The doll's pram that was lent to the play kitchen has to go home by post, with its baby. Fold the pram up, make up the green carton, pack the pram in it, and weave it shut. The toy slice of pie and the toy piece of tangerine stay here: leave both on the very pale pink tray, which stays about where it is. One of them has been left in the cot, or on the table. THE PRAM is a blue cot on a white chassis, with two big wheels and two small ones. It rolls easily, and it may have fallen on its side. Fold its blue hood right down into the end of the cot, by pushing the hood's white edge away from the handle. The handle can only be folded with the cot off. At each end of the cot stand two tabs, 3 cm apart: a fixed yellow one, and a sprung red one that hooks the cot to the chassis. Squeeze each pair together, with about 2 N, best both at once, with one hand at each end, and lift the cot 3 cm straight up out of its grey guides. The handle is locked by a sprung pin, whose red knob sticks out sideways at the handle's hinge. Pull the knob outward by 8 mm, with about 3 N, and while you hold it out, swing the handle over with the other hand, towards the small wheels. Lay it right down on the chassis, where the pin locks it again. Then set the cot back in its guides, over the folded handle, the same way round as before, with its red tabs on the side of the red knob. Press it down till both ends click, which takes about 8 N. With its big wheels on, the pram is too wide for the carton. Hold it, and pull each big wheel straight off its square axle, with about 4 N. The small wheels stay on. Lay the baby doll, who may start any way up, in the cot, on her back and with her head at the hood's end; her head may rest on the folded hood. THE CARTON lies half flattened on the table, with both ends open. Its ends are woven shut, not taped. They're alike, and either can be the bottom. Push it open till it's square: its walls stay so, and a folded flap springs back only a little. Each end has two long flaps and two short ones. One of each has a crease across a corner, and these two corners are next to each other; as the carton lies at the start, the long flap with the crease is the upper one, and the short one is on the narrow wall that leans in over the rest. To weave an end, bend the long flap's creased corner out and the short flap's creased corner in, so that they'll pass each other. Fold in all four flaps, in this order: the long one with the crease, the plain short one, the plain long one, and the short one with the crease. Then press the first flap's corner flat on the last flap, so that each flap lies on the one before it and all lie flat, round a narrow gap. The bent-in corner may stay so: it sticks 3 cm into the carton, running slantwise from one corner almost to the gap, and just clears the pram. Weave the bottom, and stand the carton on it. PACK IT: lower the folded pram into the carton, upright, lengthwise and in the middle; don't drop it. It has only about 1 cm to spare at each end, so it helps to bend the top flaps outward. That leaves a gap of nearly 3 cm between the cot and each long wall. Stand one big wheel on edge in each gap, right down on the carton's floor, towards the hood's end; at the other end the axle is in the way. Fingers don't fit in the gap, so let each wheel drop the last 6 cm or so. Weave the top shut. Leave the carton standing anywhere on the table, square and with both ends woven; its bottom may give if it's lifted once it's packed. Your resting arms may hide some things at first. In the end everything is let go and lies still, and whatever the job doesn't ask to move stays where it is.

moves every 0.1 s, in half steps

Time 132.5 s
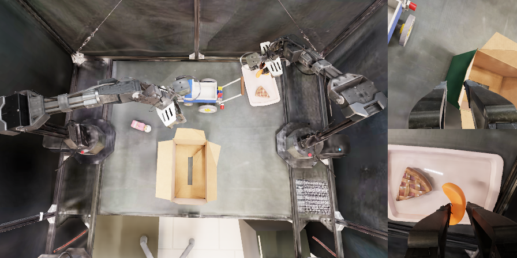C578 R577728366492600498472500596016 L490691301557581486531463412021

R509562515 L523504538509510489492
R506574509 L525506547513514487492
R509592501494498498490 L528508560515516484495
R510580495494500498490 L524518570517514485495
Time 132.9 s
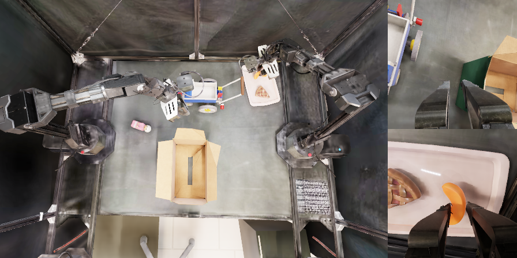C578 R577739368492600498471499596016 L494694309560579487519470406012

R510562492494500498490 L519526574519514486500
R508548491 L513528565515512488500
R508534491 L508528569516510489500
R508524491495502497490 L508528574519510489500
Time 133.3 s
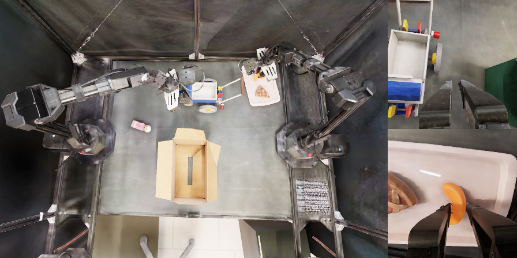C578 R577743369491600498471499596016 L497699321564576490506482402008

R506524490495500497490 L506524573519508489500
R508524491495500497517 L501526577519508489492
R508524491495500497517 L500524578521506490492
R508524488494500498512 L496526581521506490500
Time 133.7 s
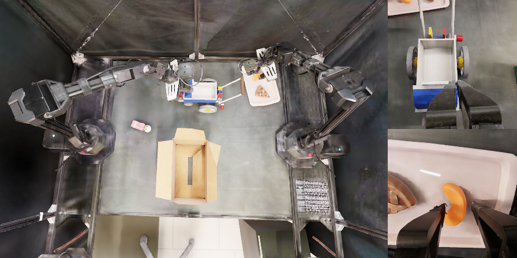C578 R577744369492600498471499596031 L498704334568573496497496400000

R506490494 L497516550512502493500
R504462498497500498500 L497506524
R501444503 L500498504
R500454507
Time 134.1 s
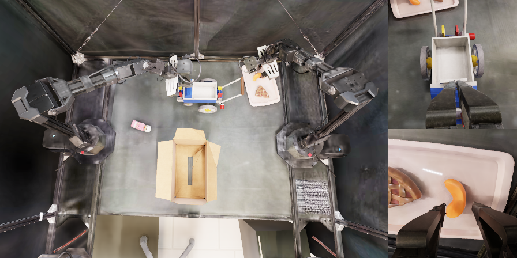C578 R577738368492600497471501596031 L497706339569572498497500400000

R500462504
R501464503
R501464503
R501470503
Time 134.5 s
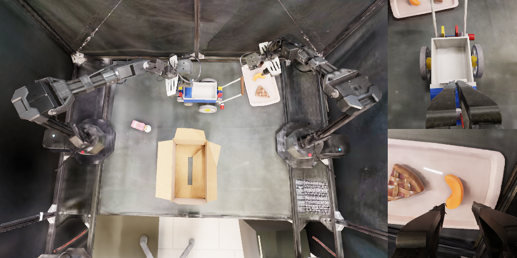C578 R577732368492600497470501596031 L497706339570572498497500400000

R501476503
R501480503 L497496501
R501482503 L498496499
R501482503 L498494499
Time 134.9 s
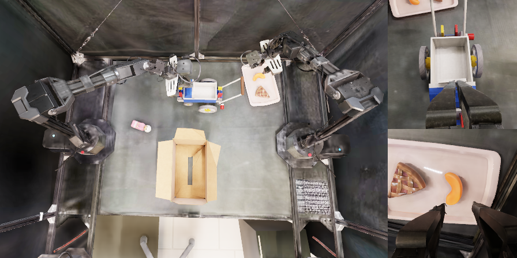C578 R577728369493600497470501596031 L497706338570572497497499400000

R501488503 L500494500
R501494503 L500494500
R502498501502502501500 L501496506
R503498499 L506500506
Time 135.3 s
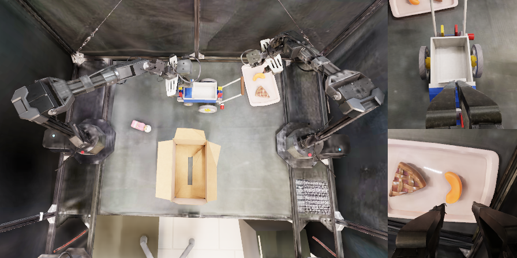C578 R577727369492600497471500596031 L497706338570572497497499400000

L506500506
R503502495 L504500505
R503506495 L504498505
R503506495 L504498505
R503506495 L503496507
R503506495 L502498504
R503506495 L503498507
R503506495 L504496505
R505506496 L504496505
R503506495 L502498504
R503506495 L504496505
R503506495 L504498505
R504504498 L504496505
R504506498 L504498505
R503504495 L502498504
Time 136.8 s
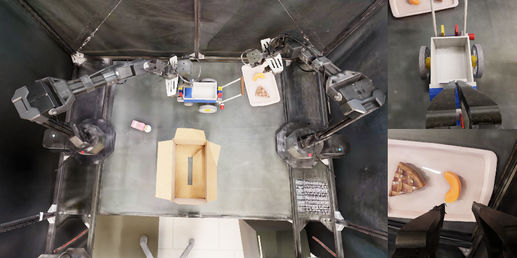C578 R577727369492600498471499596031 L497706339570572497497499400000

R504506498 L502496504
R502506497 L503496502
R502506497 L503496502
R504504498 L502496504
R502506497 L502496504
R502506497 L503496502
R504504498 L502496504
R504504498 L505494503
R504504498 L502496504
R502506497 L503496502
R488462500499504502512 L503494502
R471418501500506504512 L502494504
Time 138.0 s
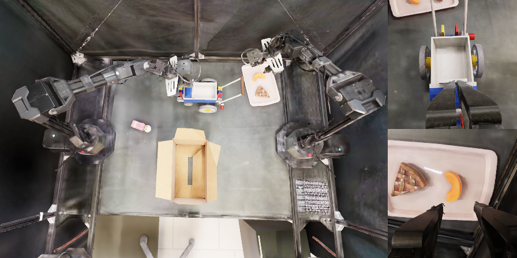C578 R577724369492600498473500596039 L497707339570572497497499400000

R460386496503504507516 L502494504
R455378488505504508510 L502496504
R440384476504504509512 L502494504
R428394468504508512507 L502494504
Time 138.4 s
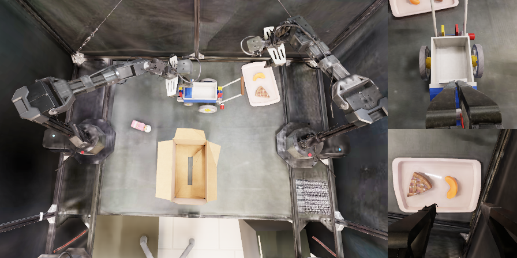C578 R570704366487599500479498598056 L498706339570572497497499400000

R419422463503508514510 L503494502
R419442463503508514507 L502496504
R423458465503508514500
R425462462502508515500
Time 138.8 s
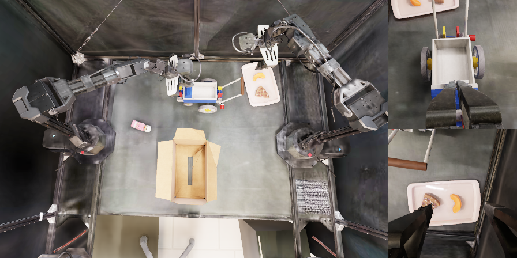C578 R558695360480598502486495599063 L498706339570571498497499400000

R422466459501510517500
R423468458501510517500
R422484450496508517500
R426496448496508517500
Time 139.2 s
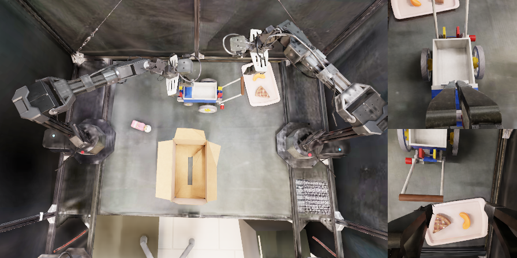C578 R546691352471596503495496600064 L498706339570571498497499400000

R430510446493508515500
R440536452492506512500
R450558459494504510500
R458570469495504508500
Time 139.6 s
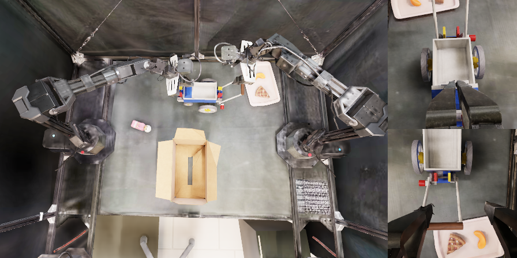C578 R537697345464593501499499600064 L498706339570571498497500400000

R470552476497502505500
R480550480496502502500
R485554479
R489556481497502501500
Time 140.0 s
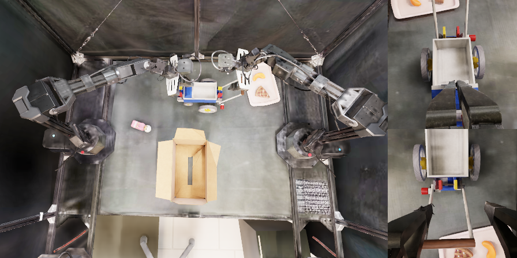C578 R534704342462592501501499600064 L498706339570572498497499400000

R487548482
R491544485496500500500
R491538487
R491534487
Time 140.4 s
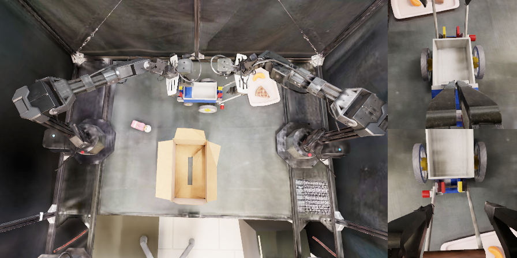C578 R534709341461592501503500600064 L498706339570572498497499400000

R491532487496498500500
R491524487
R492516490
R492506495500498500500
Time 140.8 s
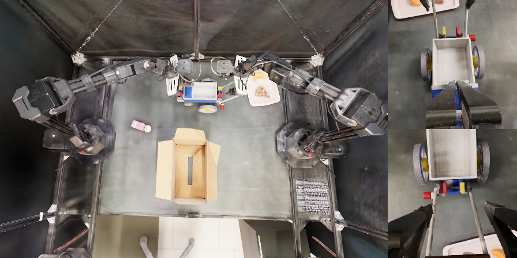C578 R533711340460592500504501600064 L498706339570572498497499400000

R491498499503498502500
R492500497
R492500497
R494502494
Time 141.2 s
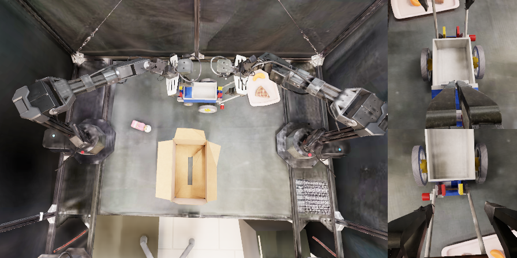C578 R533710341460591502504500600064 L498706339570572498497499400000

R494502494
R494502494
R494504494
R493502493
R493502493
R494502494
R496504495
R494502494
R494502494
R494504494
R494502494
R494502494
R494502494
R494502494
R494504494
R494502494
R494502494
R494502494
R494502494
R494502494
R494502494
R494502494
R482530491498496499500
R473558490499494497500
R466578486498492496500
R470574488498494496500
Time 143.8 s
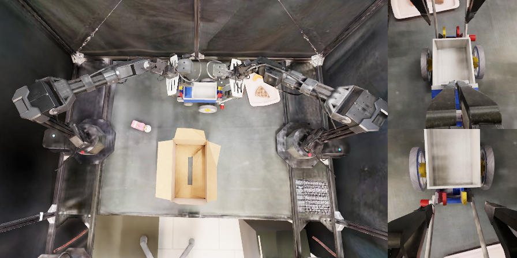C578 R529717340460592501503500600064 L498706339570572498497499400000

R473560490
R482542491 L525514502
R491526492 L553526503
R495516492 L562530504
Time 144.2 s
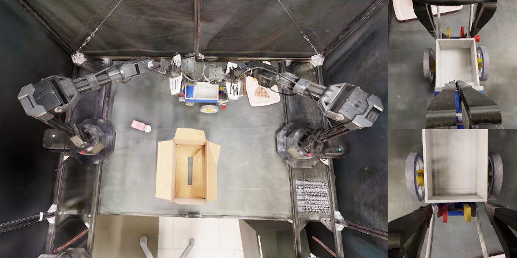C578 R528723340461592501502500600064 L502707341571571499499500400000

R495514492498496499460 L556536493
R484508488499496502460 L554554487
R473502483500494504467 L539558484
R466502476501492506485 L525560480497502508500
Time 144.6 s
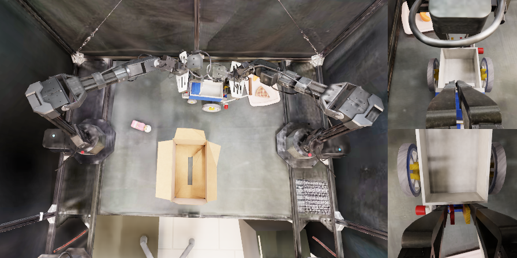C578 R533724342465594500505502600024 L508704344574567502501502400000

R458496476504490509494 L492568476495504511500
R457496478504490509494 L467574474494504513500
R457496478504492509494 L452574474493504515500
R462496481502494508504 L443570478493504515500
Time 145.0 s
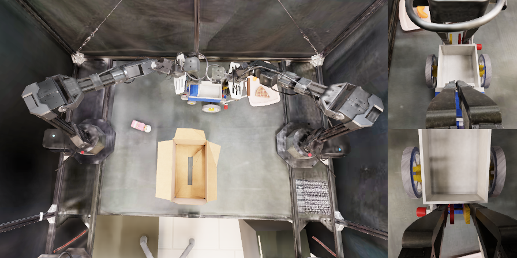C578 R531724341463593500503501600024 L505706342574568501500501400000

R469496485500496507500 L440566486494502513500
R476500485501494503500 L441564484494502513500
R481504485499494502500 L448554485495502508500
R481504485500494500500 L453552484495504508500
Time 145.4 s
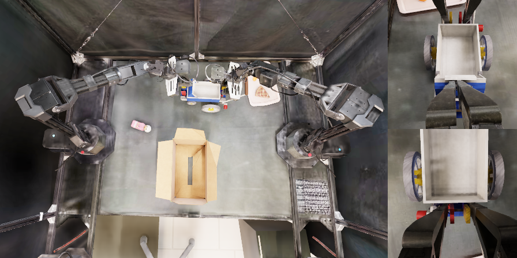C578 R530723341461592501504501600023 L496713342571570500500500400000

R481502485499494502500 L461548482496504507500
R481502485499494502500 L469536482497502505500
R481504485499494502500 L471532482
R483504489 L473524487
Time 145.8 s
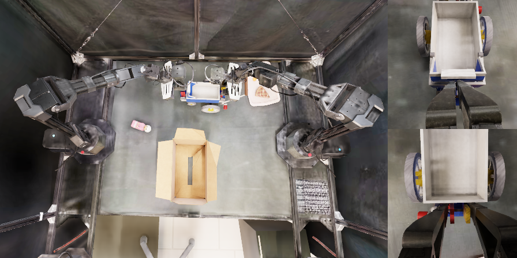C578 R529723340461592500503501600023 L491719340569572498499499400000

R487504491 L480514494
R487504491 L488504497
R488504492 L491502499
R488504492 L491502499
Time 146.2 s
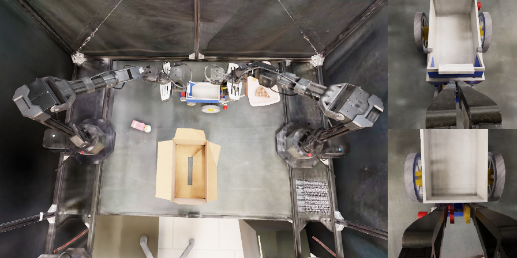C578 R529723340461592500503501600023 L490720340569572498499498400000

R488504492 L488490504501500503514
R487504491 L484480506502500504513
R488504492 L477476509503500507524
R490504494 L475482510502500511519
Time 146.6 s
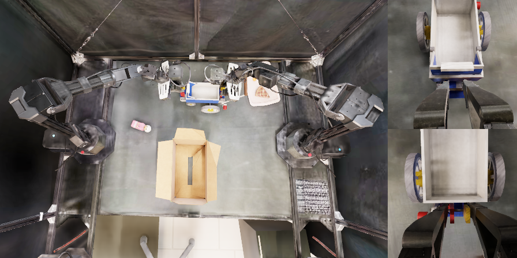C578 R528723340460592500502501600023 L487718340567574499499499400019

R490504494 L472486511501500513523
R490504496 L474484507502502511515
R495502497 L476478504502502511521
R497504498 L478478505502500511514
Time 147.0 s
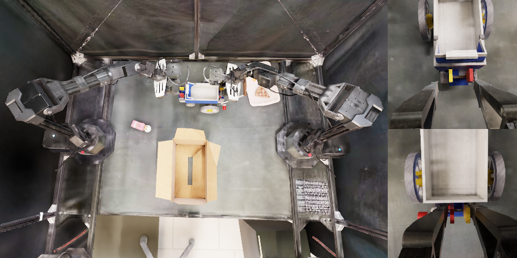C578 R527723339460592500501501600023 L482717341560580498499498400047

R498504496 L484480506503500507507
R498504496 L487484506502500504514
R498504496 L487482506502500504514
R498502496 L487480506502500504508
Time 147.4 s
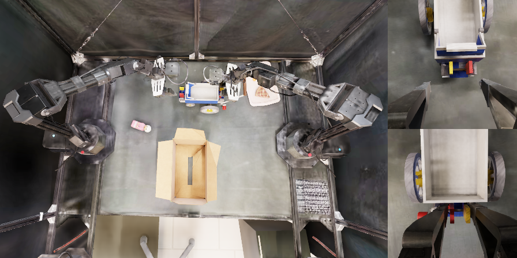C578 R527723339460592500501501600023 L479715341557582498498499400064

R498504499 L491482506
L496486507
R499504497 L500490504
R502500501501500498500 L499492502
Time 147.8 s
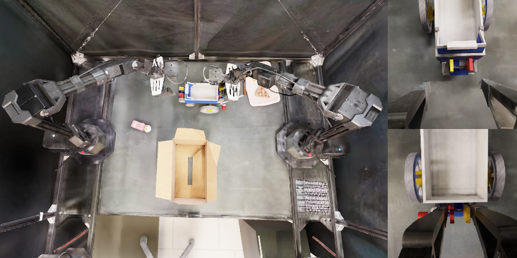C578 R527723339460592500501501600023 L479715341556583498498499400064

R505498508503502499500 L498494503
R504496509 L497494501
R503496507
R503498507 L497496501
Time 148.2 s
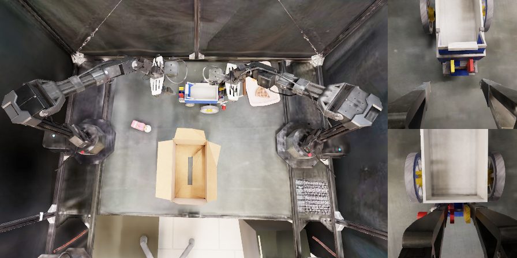C578 R527723339460592500501500600023 L479714342556583498498499400064

R505498508
R505498508
R505498508
R503498507
R503498507
R503498507 L497502498
R503498507
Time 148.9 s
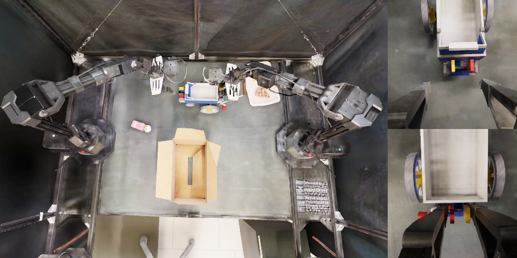C578 R527723339460592500501500600023 L479714342557582499499500400064

R505498508
R505498508
R503498507
R503496507
R503498507
R505498508
R503498507
R503498507
R503496507
R503498507
R503498507
R505498508
R505498508
R503498507
R503496507
R503498507
R505498508 L511492498499500502488
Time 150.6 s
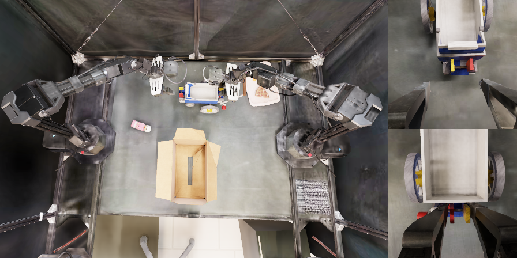C578 R527723339460592500501500600023 L478714342556583499499499400062

R503498507 L522486495499502502488
R503498507 L529478495500502500480
R503498507 L534478491501502498486
R503498507 L537484490500502500479
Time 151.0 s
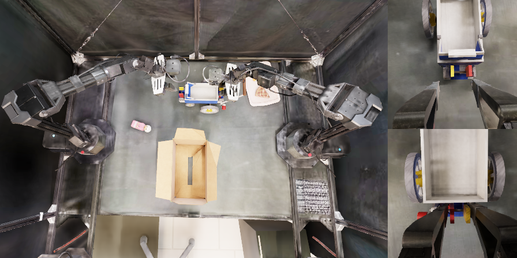C578 R527723339460592500501500600023 L481711341556583499499499400037

R505498508 L539484491500502500485
R503498507 L541490491500504500479
R503498507 L543494492500504500486
R503498507 L549498491500502500480
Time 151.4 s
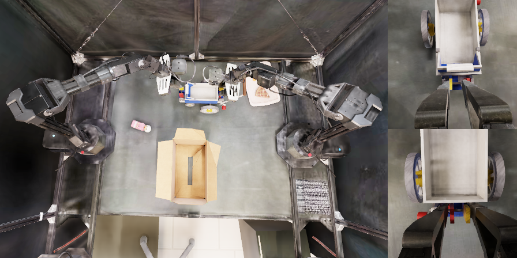C578 R527723339460592500501500600023 L486709341556583498499499400008

R503498507 L554500490500502500486
R503498507 L540500493
R503498507 L528498494
R505498508 L510516495
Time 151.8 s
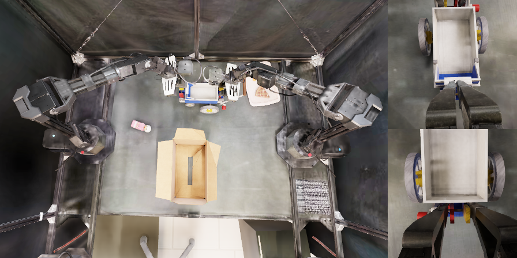C578 R527723339460592500501500600023 L491710340556583498499499400000

R503498507 L503534492499500502500
R503498507 L501544491
R503496507 L501546491
R503498507 L500540493
